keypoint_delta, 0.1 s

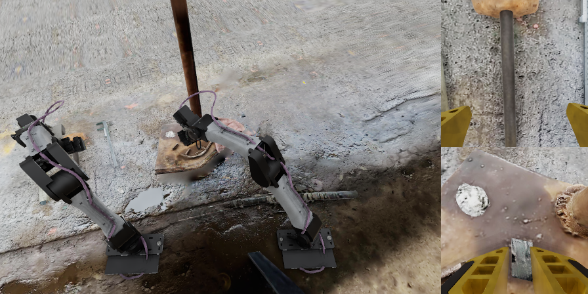R -146 813 596, -33 82 47, 84 2 55, 20. L -626 807 514, -13 94 32, 92 -1 40, 94. Camera 916, -1 83 56, 100 1 0

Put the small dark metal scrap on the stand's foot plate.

R502499502517499514483498491 L500500500504500502496500498
